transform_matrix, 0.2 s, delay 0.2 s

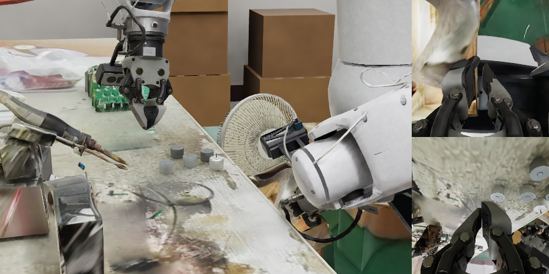R 323 -161 77, 5 28 -96, -92 -36 -15, 0. L 59 -47 -39, -16 -79 -59, -93 -7 36, 3. Camera 357 794 357, -13 -94 -30, -99 14 0
right matrix: 0.382 -0.923 0.045 0.323 -0.891 -0.355 0.284 -0.161 -0.246 -0.149 -0.958 0.077; gripper: 0.000
left matrix: 0.324 -0.932 -0.164 0.059 -0.610 -0.073 -0.789 -0.047 0.723 0.356 -0.592 -0.039; gripper: 0.003

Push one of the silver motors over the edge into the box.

right matrix: 0.258 -0.966 0.000 0.329 -0.938 -0.250 0.238 -0.158 -0.230 -0.062 -0.971 0.071
left matrix: 0.331 -0.926 -0.183 0.068 -0.610 -0.062 -0.790 -0.069 0.720 0.372 -0.586 -0.021; gripper: 0.000
